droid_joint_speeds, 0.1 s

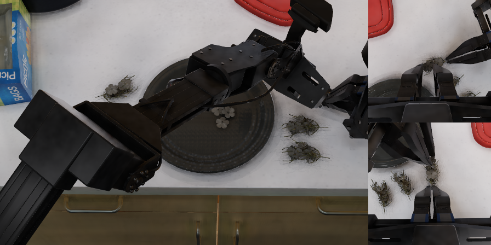R joints -4 55 4 83 43 -138, 502 -195 18, 35 65 -67, 88 -48 0, 3. L joints -39 66 -40 -5 26 11, 526 -144 48, 42 -41 -81, -71 -71 0, 18. Camera -1 -1 852, 48 5 -88, 3 -100 -4

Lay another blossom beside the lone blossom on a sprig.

[0.00, 0.00, 0.00, 0.00, 0.00, 0.00, 1.00, 0.00, 0.02, -0.07, 0.00, 0.05, 0.01, 0.80]
